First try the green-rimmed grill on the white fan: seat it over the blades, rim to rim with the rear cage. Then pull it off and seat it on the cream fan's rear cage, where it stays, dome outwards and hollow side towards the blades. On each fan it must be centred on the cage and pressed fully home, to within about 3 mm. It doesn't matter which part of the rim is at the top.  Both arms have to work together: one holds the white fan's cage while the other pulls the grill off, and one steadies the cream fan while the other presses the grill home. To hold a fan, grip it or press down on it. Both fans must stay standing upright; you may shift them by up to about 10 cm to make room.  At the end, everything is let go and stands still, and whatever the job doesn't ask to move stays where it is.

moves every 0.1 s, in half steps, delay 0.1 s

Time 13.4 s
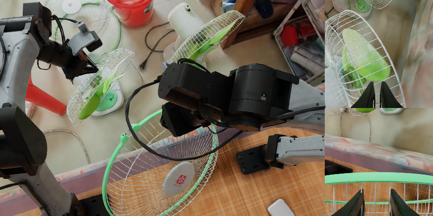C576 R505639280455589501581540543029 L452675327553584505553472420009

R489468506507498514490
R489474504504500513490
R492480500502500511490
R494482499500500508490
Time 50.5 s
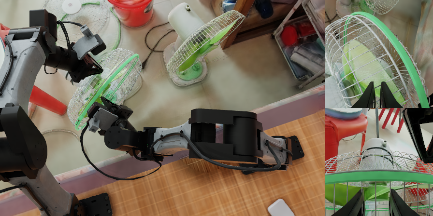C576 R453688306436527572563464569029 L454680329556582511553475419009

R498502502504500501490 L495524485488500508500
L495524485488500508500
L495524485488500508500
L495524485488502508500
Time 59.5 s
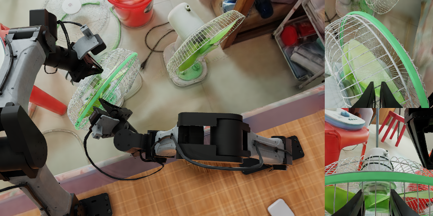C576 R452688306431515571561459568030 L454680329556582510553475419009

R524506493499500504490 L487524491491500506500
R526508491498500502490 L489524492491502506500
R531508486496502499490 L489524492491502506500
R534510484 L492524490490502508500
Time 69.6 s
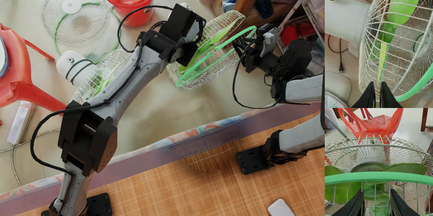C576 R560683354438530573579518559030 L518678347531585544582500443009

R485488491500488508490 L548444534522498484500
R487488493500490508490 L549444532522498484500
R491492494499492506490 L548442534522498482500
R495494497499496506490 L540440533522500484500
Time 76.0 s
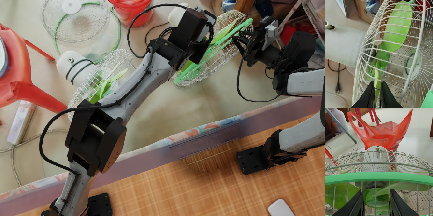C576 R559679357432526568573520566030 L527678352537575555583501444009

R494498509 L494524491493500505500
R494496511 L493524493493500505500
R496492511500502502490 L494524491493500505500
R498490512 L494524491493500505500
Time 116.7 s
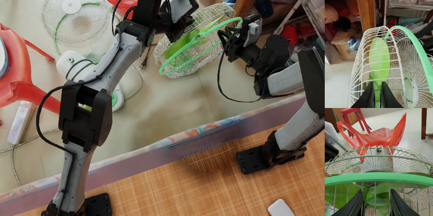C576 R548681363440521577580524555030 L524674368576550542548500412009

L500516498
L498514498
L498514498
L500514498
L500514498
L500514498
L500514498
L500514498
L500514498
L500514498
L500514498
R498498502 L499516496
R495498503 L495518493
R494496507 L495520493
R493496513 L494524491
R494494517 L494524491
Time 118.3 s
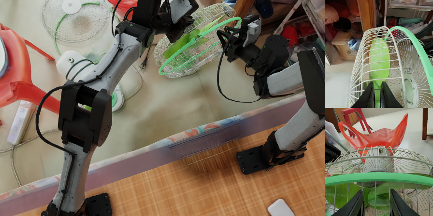C576 R547680363440521577579524556030 L524674368576549543548501412009

R494494519 L494524491
R497498516500504502490 L494524491493500503500
R499502514 L494524491493500503500
R501500515 L494522491493500503500
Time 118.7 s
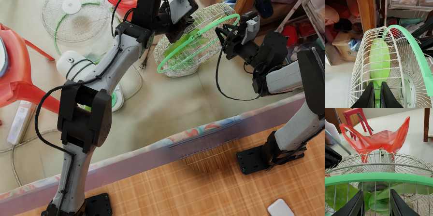C576 R546679364439520577579524556030 L523674368576549543548501413009

R503498517 L494524491493500503500
R502496519 L494524491493500503500
R502494519 L494522491493500503500
R503494517 L494524491493500503500
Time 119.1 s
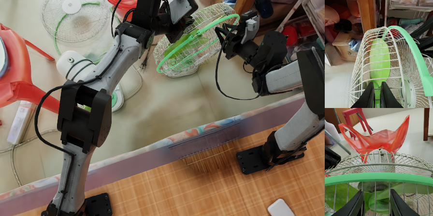C576 R546679365439521577579525556030 L523674368576548543548502413009

R503494515 L494522491493500503500
R504492513 L494524491493500503500
R504492513 L494524491493500505500
R502494513 L494524491493500505500
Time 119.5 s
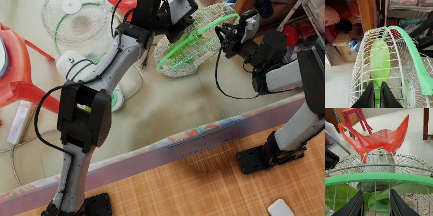C576 R546680365440521577580525555030 L523674368576548543548502413009

R502492511 L494524491491500504500
R500492508 L494522491491500502500
R499492506 L494522491491500502500
R499492504 L494524491491500504500
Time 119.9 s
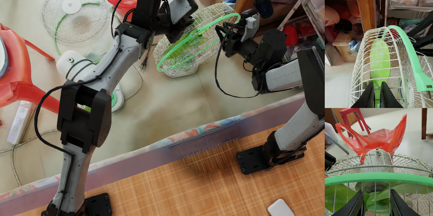C576 R547680366441522578580525554030 L523674368576548543548502413009

R500492502 L496524491493500505500
R500490502 L494524491493500505500
R500490502 L494524491491500504500
R500490502 L494522491491500502500
R500490502 L494524491491500502500
R500490502 L494524491491500504500
R500492502 L494524491493500505500
R499490504 L494522491493500505500
R501490504505498503490 L494524491491500502500
R501488506505498503490 L494522491491500502500
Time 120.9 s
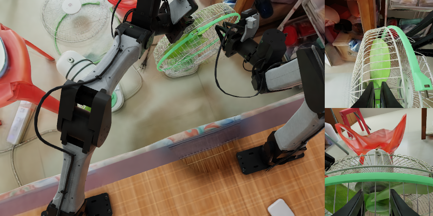C576 R547680366441522578580525554030 L523674368576548543548502413009

R499488506505498503490 L494524491491500504500
R497486505505498503490 L494524491493500505500
R497486505505498503490 L496522491493500505500
R497486505505498503490 L494524491491500504500
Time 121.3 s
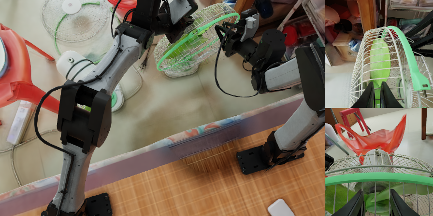C576 R546680367441521578580526554030 L523674368576548543548502413009

R497486505505498503490 L494522491491500502500
R497488504505498503490 L496522491491500502500
R497488504506498501490 L496524491491500504500
R497490505 L494524491493500505500
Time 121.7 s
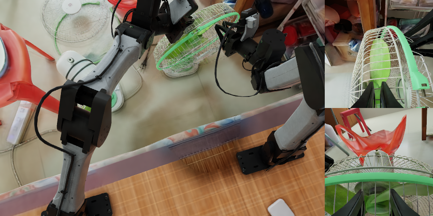C576 R546680367441520578580526554030 L523674368576548543548502413009

R495490505 L494522491493500505500
R495492505 L494522491491500502500
R497494505 L494524491491500502500
R499494506 L496524491491500504500
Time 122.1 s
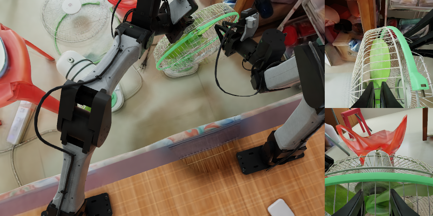C576 R546680367440520577579526555030 L523674368576548543548502413009

R499496504 L494522491493500505500
R500496502 L494522491493500505500
R498498502502500498490 L494524491491500502500
L494524491491500502500
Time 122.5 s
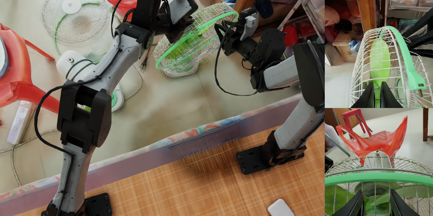C576 R546680368440519577579526555030 L523674368576548543548502413009

R498500502 L494524491491500504500
L496524491493500505500
L494522491493500505500
L494522491491500502500
L494524491491500502500
L496524491491500504500
L496524491493500505500
L494522491493500505500
L494524491493500503500
L496524491491500502500
L496522491491500502500
L496524491491500504500
L496522491493500505500
L494522491493500505500
R500500502 L496524491491500504500
L494522491491500502500
R500502500500500500490 L496522491491500502500
R500502498 L496524491491500504500
L496522491493500505500
L494522491493500505500
L494524491491500504500
L496524491491500502500
L496522491491500502500
L496522491493500505500
L494524491493500505500
L494524491493500505500
L496524491491500502500
L496522491491500502500
L496522491491500504500
L496524491493500505500
L496524491493500505500
R500502500500500500514 L496522491493500503500
R500502502500500500505 L496522491491500502500
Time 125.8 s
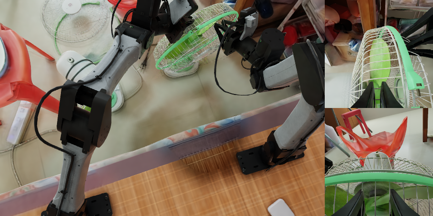C576 R546680368440519578579526555030 L523674368576548543548502413009

L496524491491500502500
R509544487480500498495 L496522491493502503500
R513578476464502495500 L498522491493502503500
R517600469453502492500 L498522491493502503500
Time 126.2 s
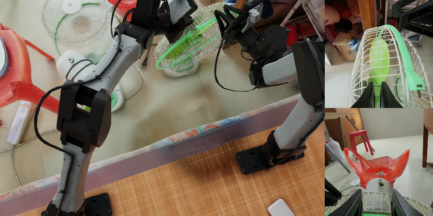C576 R544666372439500579578516560034 L523675368576548543549502413009

R523596466451502492500 L495522493493500503500
R528586463453502492500 L497522493493500503500
R538576455453502492500 L497498495498500502500
R545578448448502494500 L496474497500500500500
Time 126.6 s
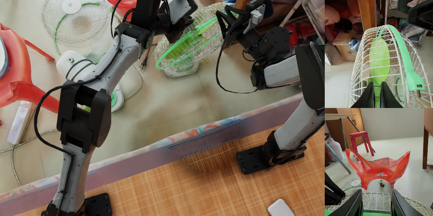C576 R545664370439499579578515561033 L523675368576548543549502413009

R558570434446500493500 L487442491
R564564423446500495500 L476412487
R553574431444498495500 L472400486
R531592445442498496500 L477390491513502495500
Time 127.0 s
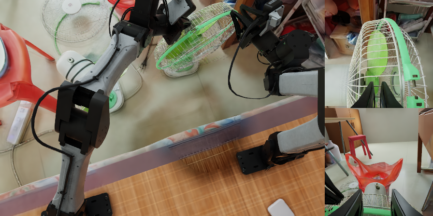C576 R554654364440496580580511560033 L520675365574554540550496413009

R516614460437496500500 L486380499522504490500
R513624464434498501500 L491372506529504487500
R515620466436500501500 L494360517536504485500
R512614470440500502500 L503354525540504484500
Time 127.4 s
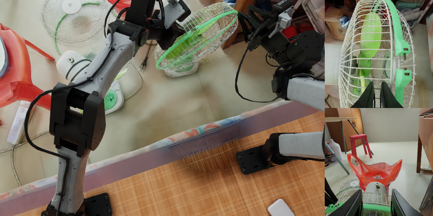C576 R557652361439499579579511561033 L516678360571562534551488415009

R509614473443500501500 L510348531544506482500
R509618475444502503500 L513344535547506481500
R509614477445502501500 L515342538549506479500
R511612478446502503500 L515342538549506479500
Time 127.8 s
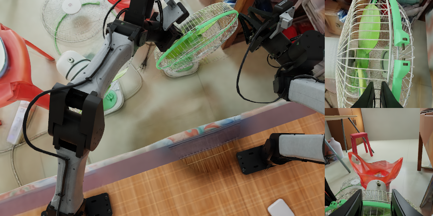C576 R557652360438500579578511561033 L515679358570564532551486415009

R511610478446502503500 L514342540549506479500
R508604479449502502500 L515346538549506479500
R503588484454502503500 L515362538545504480500
R503570486461500502500 L510388533538502483500
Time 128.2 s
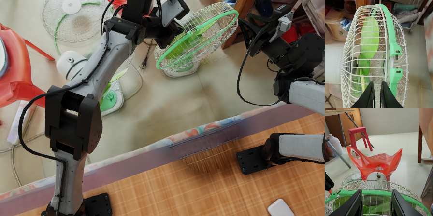C576 R558658358439506579579516559033 L515670360572560535550491414009

R505554487467500502500 L505424524527502489500
R507540487473500503500 L499462514516500493500
R505532485477500502500 L496480511511500496500
R503534486477500502500 L496488509509500498500
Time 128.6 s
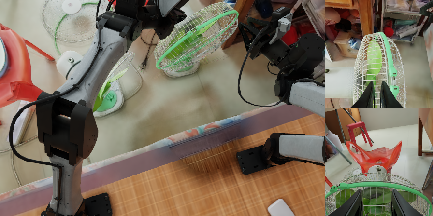C576 R559660357439510579579520558033 L516659362575552540548498413009

R500538488477500502500 L498490510509500498500
R500542492477500502500 L500494508507500497500
R500542492477500502500 L502496509506498499500
R499540494477500502500 L502496509506498499500
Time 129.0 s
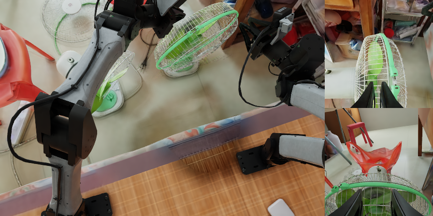C576 R559660356439510579579520558033 L515657362576551541548498412009

R501540494477500502500 L502498509506498499500
R501538494479500502500 L502498509506498499500
R501530494484500501500 L502498509
R499522496487500502500 L501502504
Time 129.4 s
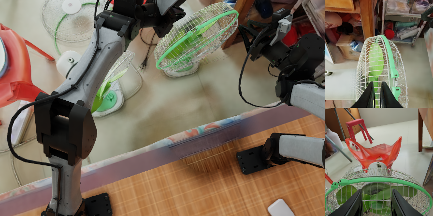C576 R559662356440514578579523557033 L515657362576550542548500412009

R499516496490498500500 L500506502
R498508498 L500508500
L500506500
R500494502
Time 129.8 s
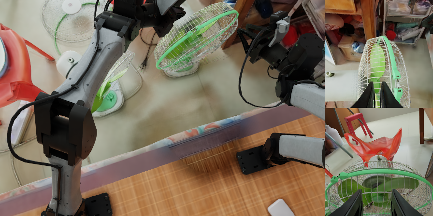C576 R559666355439519577579527555033 L515657363576549543549501413009

R500490502
R501490504
R501490504
R501492504
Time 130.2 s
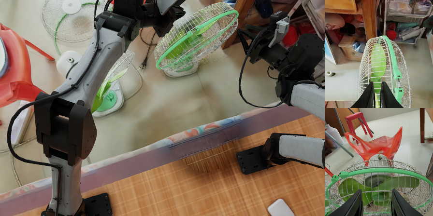C576 R559666355439519577579527556033 L515657363576549543549501413009

R499492504
R499492504
R499494504
R500494502
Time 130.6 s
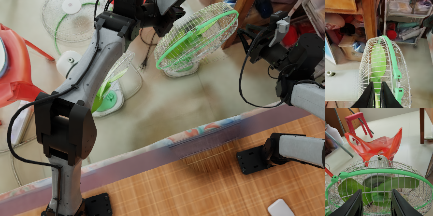C576 R559665355439519577579526556033 L515657363575549543549501413009

hold
hold
hold
hold
